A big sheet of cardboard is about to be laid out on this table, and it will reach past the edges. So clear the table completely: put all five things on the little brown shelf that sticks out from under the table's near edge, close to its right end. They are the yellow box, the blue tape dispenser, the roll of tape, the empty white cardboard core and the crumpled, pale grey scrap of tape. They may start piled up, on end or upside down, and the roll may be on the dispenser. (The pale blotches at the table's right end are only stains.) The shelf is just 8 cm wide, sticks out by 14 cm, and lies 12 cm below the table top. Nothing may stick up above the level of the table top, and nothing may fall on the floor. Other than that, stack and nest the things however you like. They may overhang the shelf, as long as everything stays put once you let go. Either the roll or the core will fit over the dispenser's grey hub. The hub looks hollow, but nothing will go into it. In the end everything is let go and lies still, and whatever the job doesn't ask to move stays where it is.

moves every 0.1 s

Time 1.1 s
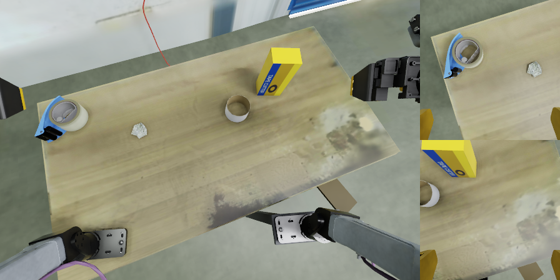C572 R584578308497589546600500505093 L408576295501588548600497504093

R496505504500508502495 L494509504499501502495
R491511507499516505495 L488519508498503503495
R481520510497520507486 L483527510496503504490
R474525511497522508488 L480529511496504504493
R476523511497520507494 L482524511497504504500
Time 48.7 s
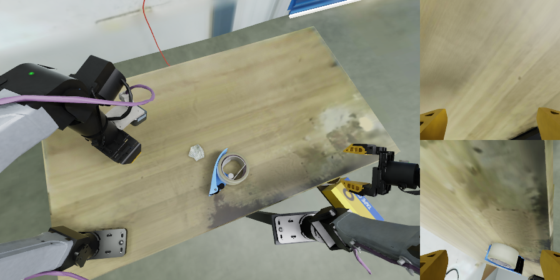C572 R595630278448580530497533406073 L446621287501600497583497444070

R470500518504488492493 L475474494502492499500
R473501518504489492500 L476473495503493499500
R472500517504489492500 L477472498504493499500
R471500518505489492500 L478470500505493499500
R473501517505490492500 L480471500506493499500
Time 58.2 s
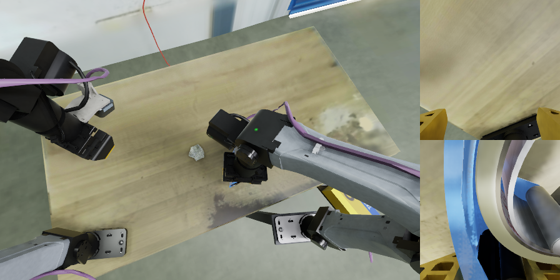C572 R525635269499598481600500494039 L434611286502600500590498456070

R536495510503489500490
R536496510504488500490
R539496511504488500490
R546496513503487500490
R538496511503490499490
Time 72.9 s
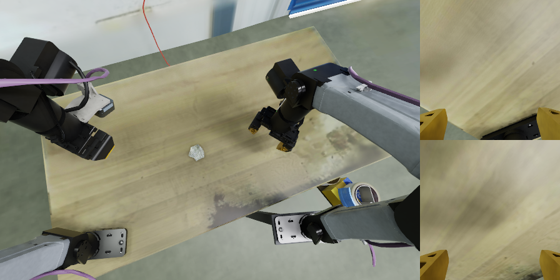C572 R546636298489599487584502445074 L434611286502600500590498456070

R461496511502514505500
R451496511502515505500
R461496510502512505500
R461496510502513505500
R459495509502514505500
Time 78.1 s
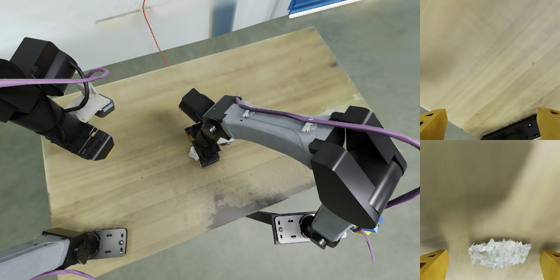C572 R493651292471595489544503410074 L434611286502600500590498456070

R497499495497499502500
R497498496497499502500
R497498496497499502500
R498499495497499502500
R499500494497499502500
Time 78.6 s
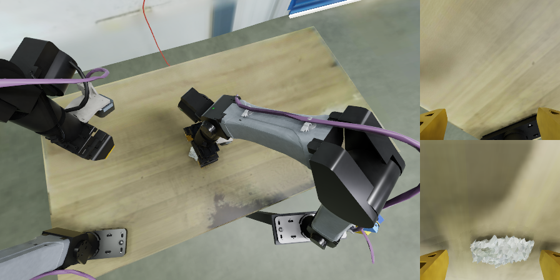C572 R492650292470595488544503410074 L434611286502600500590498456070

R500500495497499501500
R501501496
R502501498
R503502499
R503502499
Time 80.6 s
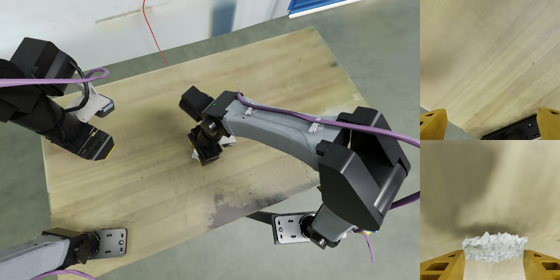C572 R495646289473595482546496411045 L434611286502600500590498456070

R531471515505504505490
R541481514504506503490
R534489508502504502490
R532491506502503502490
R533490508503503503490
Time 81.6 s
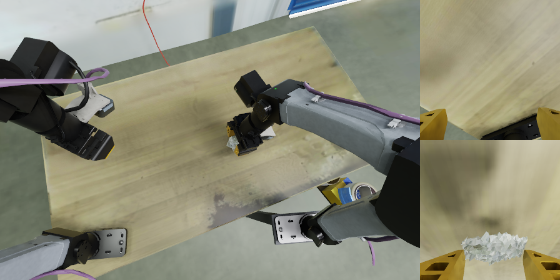C572 R524643297470594488532498405045 L434611286502600500590498456070

R533491507503504502490
R533490507503503502490
R534491506503503502490
R540492506503503502490
R533492504503503501490
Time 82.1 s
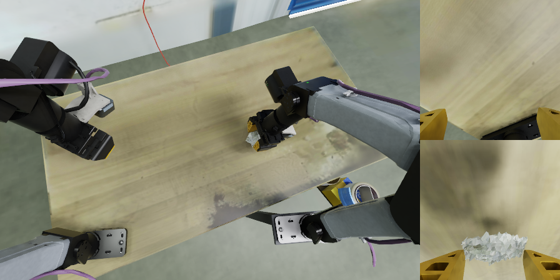C572 R540643301468594490524498403045 L434611286502600500590498456070

R532492503503502501490
R534492502503503501490
R541493502503504501490
R534492501503504500490
R533493497503502500490
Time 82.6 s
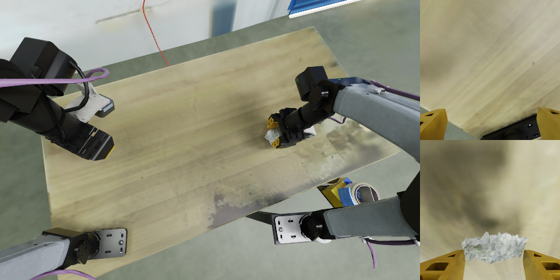C572 R554644303467594493517499401045 L434611286502600500590498456070

R534493494503502500490
R541494492502503500490
R535493493502503500490
R533493491502502499490
R534494487503502499490
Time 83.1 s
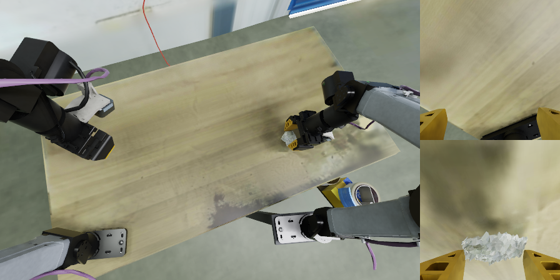C572 R568644302466594496511499401045 L434611286502600500590498456070

R540494485502503499490
R534494487502503499490
R532494486502502498490
R534495483502502498490
R539496479501503497490
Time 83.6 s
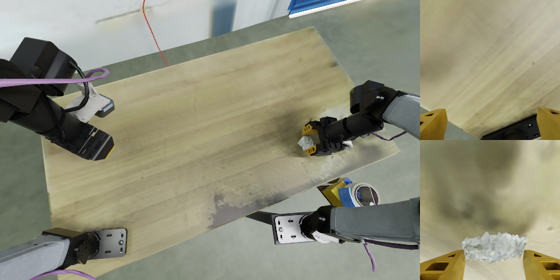C572 R582644298464593499503500400045 L434611286502600500590498456070

R533495483501503497490
R531496481501501497490
R533496478500501497490
R538497474500503497490
R531497478499502497490
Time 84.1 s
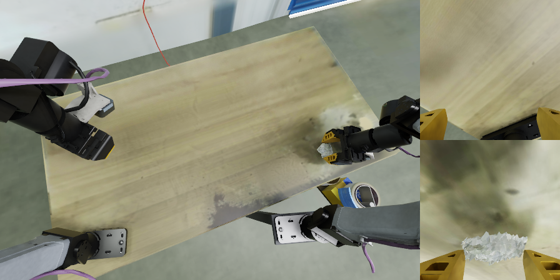C572 R597644292465593504494502400045 L434611286502600500590498456070

R529498476499501497490
R530498474498501497490
R535499470498503497490
R529499474498503498490
R526499473498501498490
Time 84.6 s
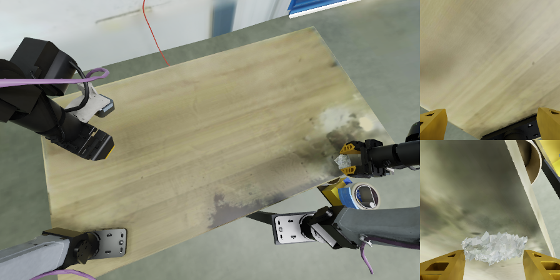C572 R608645283466594507487502401045 L434611286502600500590498456070

R526499470498501498490
R530499466498502498490
R525498471497502498490
R524498471497501498490
R525497469497502498490
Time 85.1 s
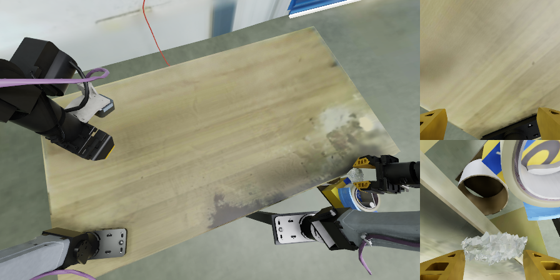C572 R617646272466594509481502402045 L434611286502600500590498456070

R529497464498503498490
R524497469497503498490
R523497469497501498490
R524496467497502499490
R528497463497503499490
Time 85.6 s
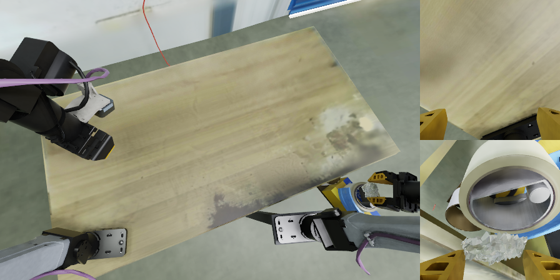C572 R627646261467594512472503404045 L434611286502600500590498456070

R523496468497503499490
R520496470497502499490
R519496471497502499490
R520496471497502500490
R518497472496503500490
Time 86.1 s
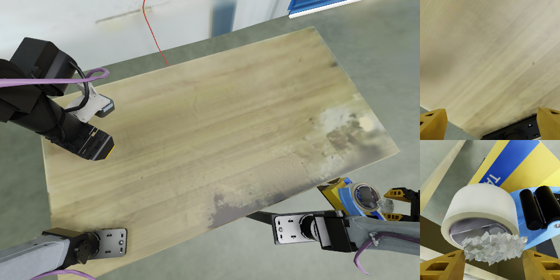C572 R636647250469594515465503406045 L434611286502600500590498456070

R514496477496502500490
R508496484497500500490
R507495486497500500490
R507495486497500500490
R508496486497501500490
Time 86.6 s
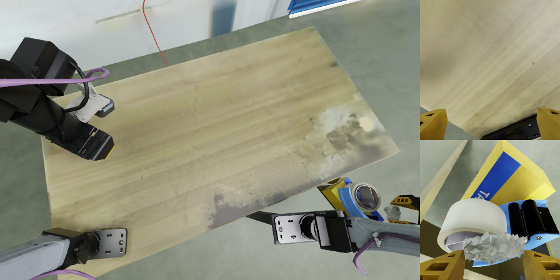C572 R639647246469594515463503407045 L434611286502600500590498456070

R508496486497501500490
R507496486497501500490
R507495487497501500490
R506495487496501500490
R505495489496501500490
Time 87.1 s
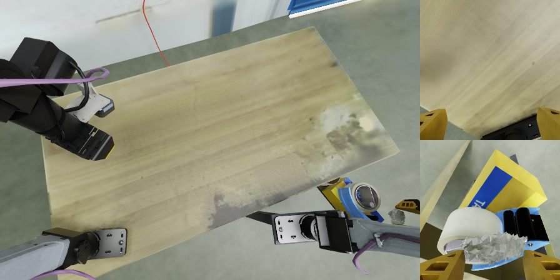C572 R642648243470594516461503408045 L434611286502600500590498456070

R503496491497500500490
R501496493497500501490
R501496493497500501490
R501495493497500500490
R502495494497500500490
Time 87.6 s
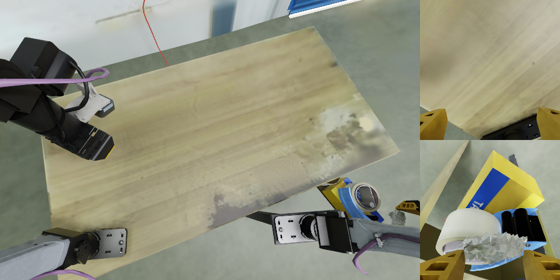C572 R642647243470594515461502408045 L434611286502600500590498456070

R502496494
R501497496
R499498498
hold
hold
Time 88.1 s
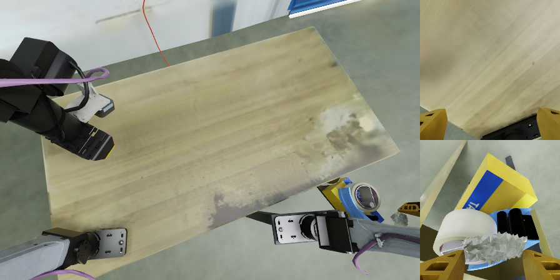C572 R642647241469594513461500408045 L434611286502600500590498456070

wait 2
R503508500500500498490
R506516500
R506526500
R504535500500500498490
R501538501
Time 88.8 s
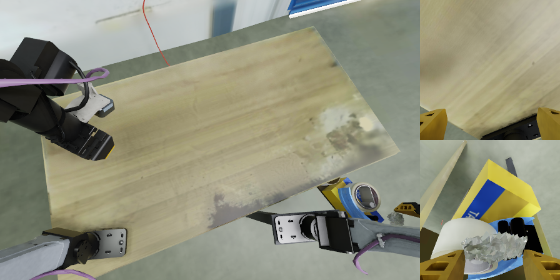C572 R643652241469594513461500408045 L434611286502600500590498456070

R500535502
R502530502
R502526503
R501523503
R501520503
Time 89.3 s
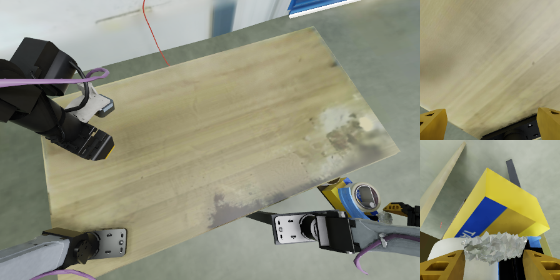C572 R642659241470594513461501408045 L434611286502600500590498456070

R500519502500500500490
R498519502
R497519502
R497516502
R498513502
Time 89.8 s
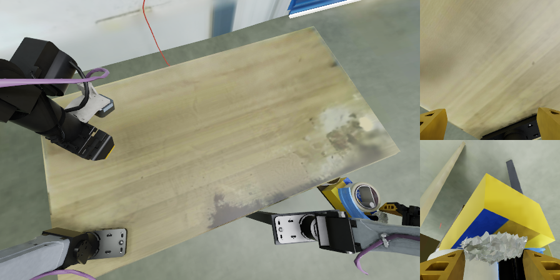C572 R642663241470594513461501408045 L434611286502600500590498456070

R498511502
R498511502
R497510502
R497510502
R497508502
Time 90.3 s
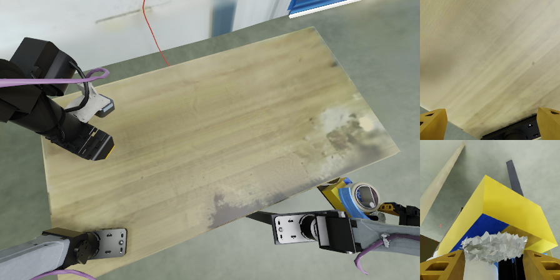C572 R642665241470594513461500408045 L434611286502600500590498456070

R499505502
R501502502
hold
hold
hold
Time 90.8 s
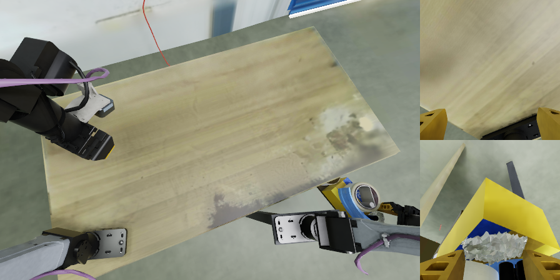C572 R642665242470595513461501408045 L434611286502600500590498456070

hold
R499500500500500501525
R499500500500500501525
R499500500500500501522
hold
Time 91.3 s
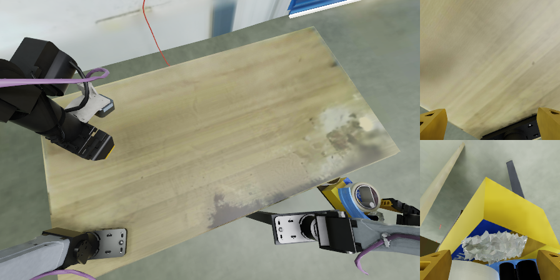C572 R642666242470594513461500408068 L434611286502600500590498456070

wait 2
R500493500500500498500
R500488500500500496500
R499481500500500494500
R500474500500500492500
R498466500500500492500
R493462500500500493500
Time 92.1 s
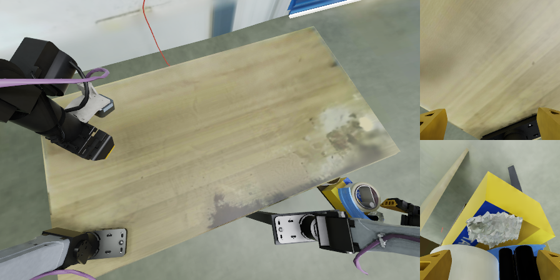C572 R642660242476596513461503408068 L434611286502600500590498456070

R492452500500500495500
R495443500500500496500
R501447500500500496500
R506452500500500495500
R504468500500500496500
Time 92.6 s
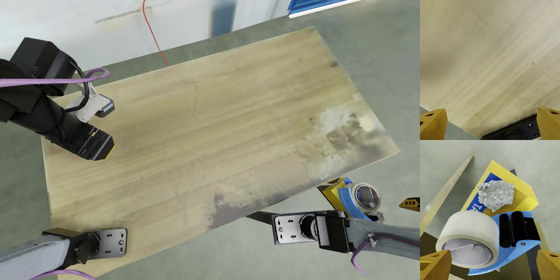C572 R642645242481597513461505408068 L434611286502600500590498456070

R500480500
R500486500
R502487500
R504487500500500497500
R504488500500500496500
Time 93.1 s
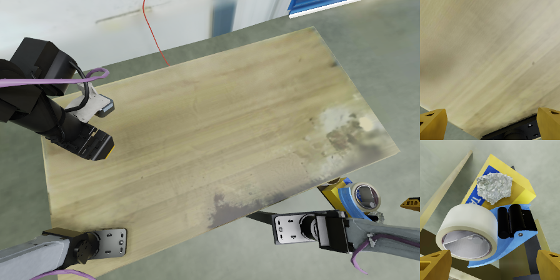C572 R641643242479597513461504408068 L434611286502600500590498456070

R505489500500500496500
R504492500500500497500
R502496500
hold
hold
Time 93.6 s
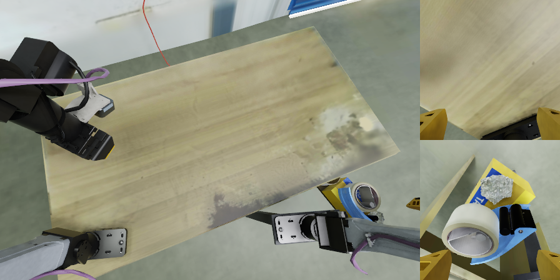C572 R642640242482598513461505408068 L434611286502600500590498456070

hold
hold
hold
hold
hold
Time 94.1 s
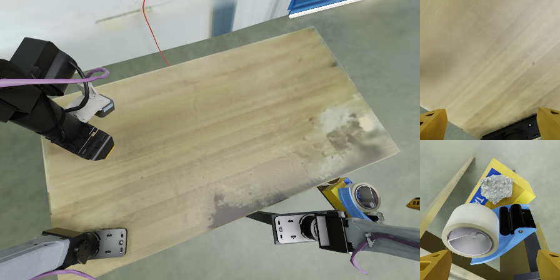C572 R642640242482598513461505408068 L434611286502600500590498456070

hold
hold
hold
hold
hold
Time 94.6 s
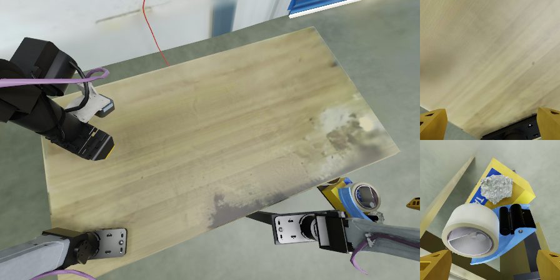C572 R642640242482598513461505408068 L434611286502600500590498456070

done
